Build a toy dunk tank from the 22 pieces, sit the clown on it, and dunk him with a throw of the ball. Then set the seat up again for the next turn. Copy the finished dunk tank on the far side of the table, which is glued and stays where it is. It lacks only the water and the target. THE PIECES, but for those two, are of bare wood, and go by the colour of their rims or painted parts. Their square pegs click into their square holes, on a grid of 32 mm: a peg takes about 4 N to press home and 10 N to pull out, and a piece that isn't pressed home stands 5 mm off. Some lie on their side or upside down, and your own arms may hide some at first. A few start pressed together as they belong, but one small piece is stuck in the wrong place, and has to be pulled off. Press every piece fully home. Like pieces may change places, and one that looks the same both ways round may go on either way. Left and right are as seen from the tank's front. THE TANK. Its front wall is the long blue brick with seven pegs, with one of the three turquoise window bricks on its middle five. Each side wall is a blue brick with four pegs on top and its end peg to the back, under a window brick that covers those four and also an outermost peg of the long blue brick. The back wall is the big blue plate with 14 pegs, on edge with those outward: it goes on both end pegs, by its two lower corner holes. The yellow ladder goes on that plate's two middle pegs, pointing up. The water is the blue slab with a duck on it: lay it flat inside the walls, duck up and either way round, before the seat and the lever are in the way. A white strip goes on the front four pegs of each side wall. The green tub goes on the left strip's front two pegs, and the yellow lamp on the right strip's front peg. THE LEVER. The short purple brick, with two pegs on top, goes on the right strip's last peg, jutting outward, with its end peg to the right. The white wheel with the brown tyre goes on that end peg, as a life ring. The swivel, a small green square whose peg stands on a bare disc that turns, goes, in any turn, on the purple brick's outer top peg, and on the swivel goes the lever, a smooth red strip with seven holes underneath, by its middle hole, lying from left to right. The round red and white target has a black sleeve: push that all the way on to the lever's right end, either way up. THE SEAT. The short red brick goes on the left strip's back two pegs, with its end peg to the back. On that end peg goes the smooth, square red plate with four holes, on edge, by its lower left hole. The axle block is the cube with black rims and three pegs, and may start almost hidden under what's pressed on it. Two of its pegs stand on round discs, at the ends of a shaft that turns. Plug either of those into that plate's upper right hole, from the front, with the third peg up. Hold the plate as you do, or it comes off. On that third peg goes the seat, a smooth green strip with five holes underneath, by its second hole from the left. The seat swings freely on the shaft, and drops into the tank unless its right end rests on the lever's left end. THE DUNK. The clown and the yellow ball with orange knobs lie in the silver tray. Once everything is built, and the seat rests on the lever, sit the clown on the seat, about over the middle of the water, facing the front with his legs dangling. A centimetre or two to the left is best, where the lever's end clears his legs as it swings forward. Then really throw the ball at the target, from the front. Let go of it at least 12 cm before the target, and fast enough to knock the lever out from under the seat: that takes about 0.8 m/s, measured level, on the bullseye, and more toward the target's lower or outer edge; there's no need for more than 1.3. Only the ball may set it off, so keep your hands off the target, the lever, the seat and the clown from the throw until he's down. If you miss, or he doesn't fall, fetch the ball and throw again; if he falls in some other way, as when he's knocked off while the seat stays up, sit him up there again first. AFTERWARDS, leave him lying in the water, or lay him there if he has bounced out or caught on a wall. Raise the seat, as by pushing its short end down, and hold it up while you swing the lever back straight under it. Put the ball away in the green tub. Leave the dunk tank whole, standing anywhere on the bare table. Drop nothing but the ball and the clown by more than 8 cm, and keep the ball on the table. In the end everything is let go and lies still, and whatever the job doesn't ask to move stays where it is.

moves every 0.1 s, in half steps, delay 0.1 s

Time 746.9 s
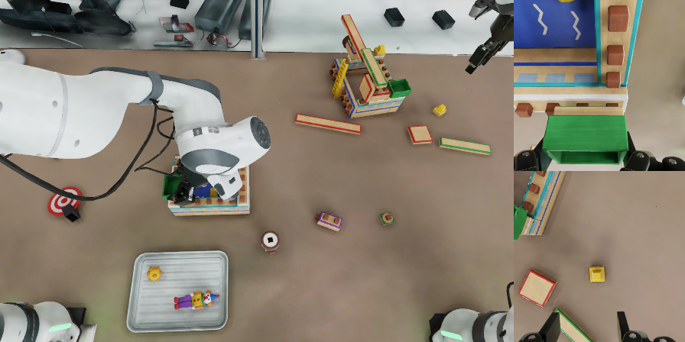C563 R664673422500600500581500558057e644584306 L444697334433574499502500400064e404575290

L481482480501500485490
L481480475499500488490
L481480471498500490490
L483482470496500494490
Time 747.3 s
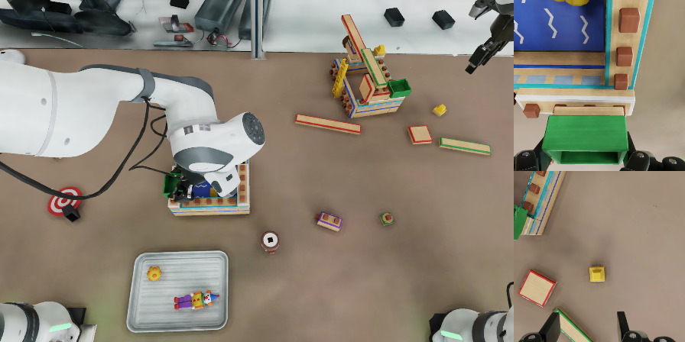C563 R664673422500600500581500558057e644584306 L444697336437578500502502400064e402573289

L485484471496500494490
L485486471496500494490
L484486473496500494490
L484486473496500494490
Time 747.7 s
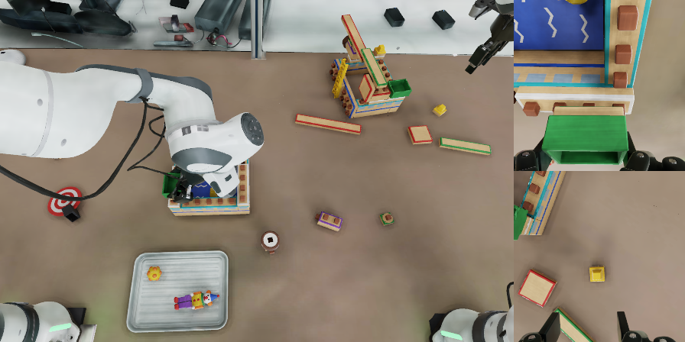C563 R664673422500600500581500558057e644584306 L444697336437578501502503400064e402572288

L484484473496500494490
L486484473495500496490
L486484473495498496490
L486484473495498496490
L486484473495498496490
L486484473495498496490
L486484473495498496490
L486484478
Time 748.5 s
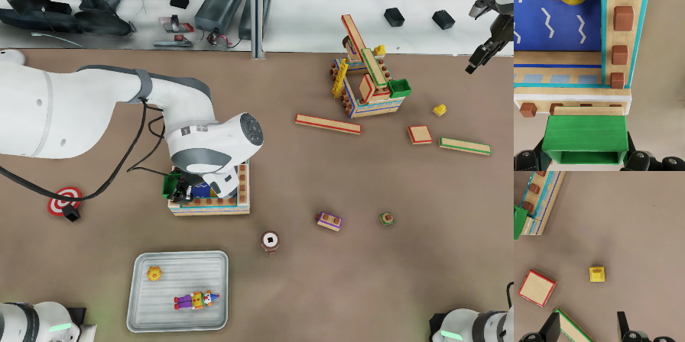C563 R664673422500600500581500558057e644584306 L444697335438578500503502400064e401572288

L487486485
L491490491
L495496497
L500500500
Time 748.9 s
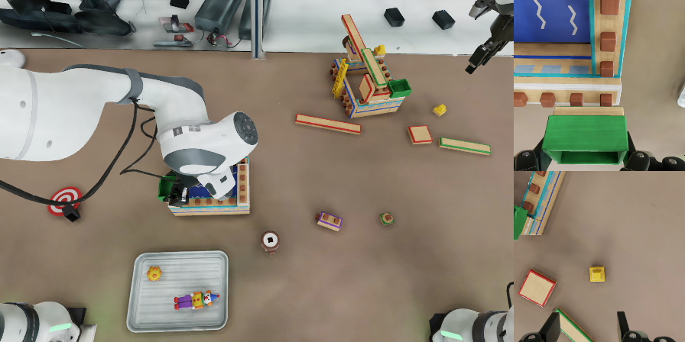C563 R664673422500600500581500558057e644584306 L442695332439579499503501400064e400570285

L503504499
L504504500
L504504500
L504502502
L504502502
L504502502
L504502502
L504502502
L504502500
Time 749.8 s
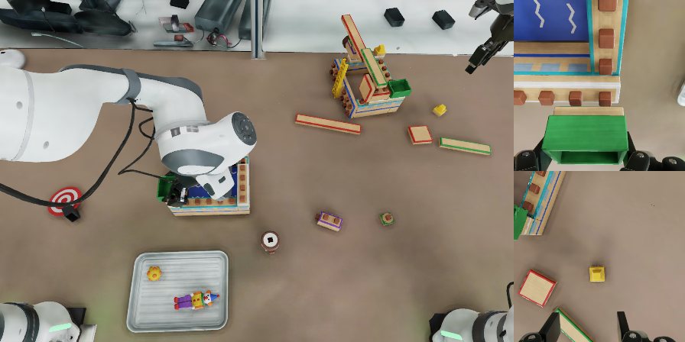C563 R664673422500600500581500558057e644584306 L442695332439579499503501400064e399569285

L506510501
L508518502
L508518502
L506518501
